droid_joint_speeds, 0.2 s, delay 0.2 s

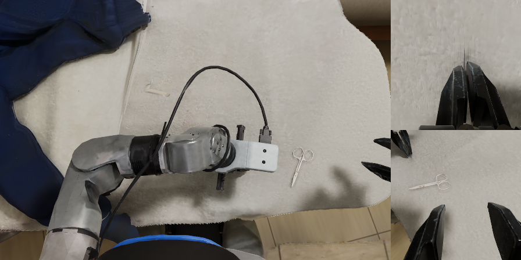R joints 37 -80 -31 11 50 -5 74, 196 -320 152, 47 58 -67, 80 -60 3, 39. L joints -72 13 -68 -5 -38 67 -28, 199 -118 38, -8 -49 -87, -99 17 0, 1. Camera 100 -14 710, 25 -1 -97, -3 -100 0

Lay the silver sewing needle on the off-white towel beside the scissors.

[0.00, 0.00, 0.00, 0.00, 0.00, 0.00, 0.00, 0.51, -0.01, 0.00, -0.01, 0.00, 0.00, -0.02, -0.01, 0.50]
